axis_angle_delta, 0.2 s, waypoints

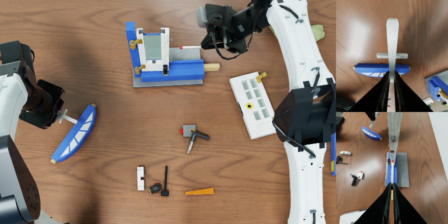R 479 -57 162, -4 70 -71, 100 6 0, 4. L 330 315 83, 10 -10 -99, 91 -40 13, 8. Camera 34 36 901, 34 0 -94, 0 -100 0

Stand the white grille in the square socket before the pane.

right gripper: 0.0
left position: 0.0 0.0 0.0; rotation: 0.71 -0.08 -0.70 0.2; gripper: 0.0
